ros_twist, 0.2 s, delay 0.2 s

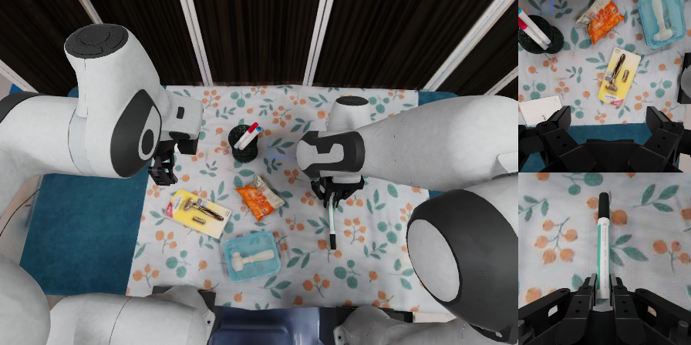R 337 -134 44, -47 -5 -88, -11 99 0, 13. L 325 248 302, -3 -1 -100, -100 -3 3, 85. Camera 98 36 890, 35 5 -94, 11 -99 -2

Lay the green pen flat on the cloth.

right_twist: {linear: {x: -0.001, y: -0.003, z: -0.011}, angular: {x: 0.00, y: 0.00, z: 0.00}}
right_gripper: {position: 0.000}
left_twist: {linear: {x: 0.000, y: 0.000, z: 0.000}, angular: {x: 0.00, y: 0.00, z: 0.00}}
left_gripper: {position: 0.085}
